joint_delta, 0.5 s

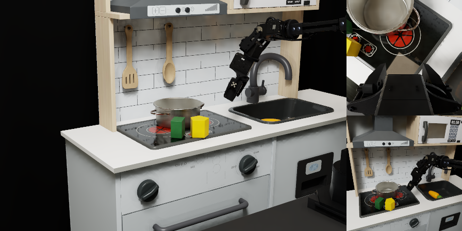R joints 4 -6 16 16 60 -36, 323 57 85, 34 26 -90, 57 -82 -2, 55. Camera -551 849 355, 79 -55 -27, -58 -82 0

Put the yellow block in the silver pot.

R649509495459486582501
